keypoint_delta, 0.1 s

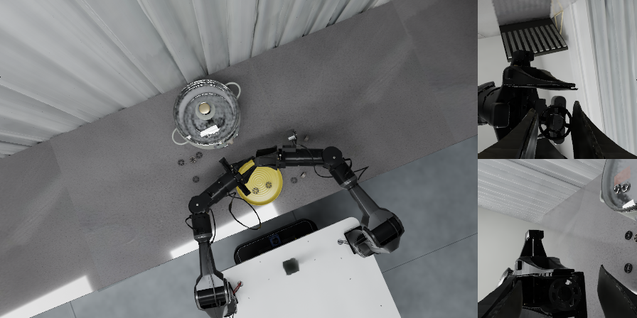R 64 944 67, -99 11 1, 11 92 37, 53. L 42 953 50, 77 11 63, -59 -24 77, 23. Camera 1185, 0 100 7, 100 0 0

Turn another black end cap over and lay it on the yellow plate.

R496503502499497500501505502 L500500500514506482486494518
